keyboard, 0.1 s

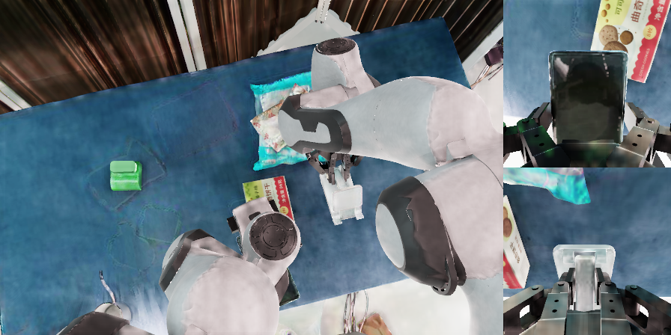R 185 1129 260, 13 86 -49, 97 -1 25, 19. L 25 1094 80, -2 100 -2, 92 3 39, 73. Camera 1245, 0 97 24, 100 0 0

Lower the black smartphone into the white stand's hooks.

R> a14 s3 x19 L> d1 x40
